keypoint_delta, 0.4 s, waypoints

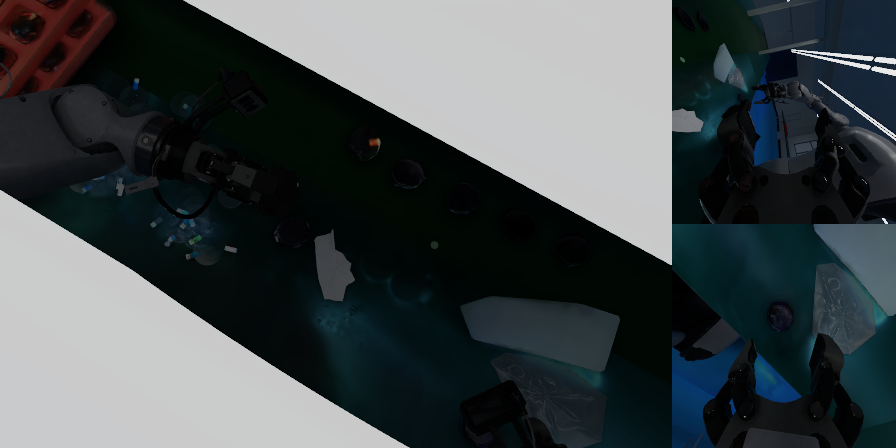R 217 867 -96, -12 95 28, 92 0 40, 78. L -62 707 202, 92 -12 -37, -16 -98 -9, 80. Camera 933, 0 97 23, 100 0 0

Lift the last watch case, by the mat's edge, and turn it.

R484547515496500498504500501 L500500500499496500501505501
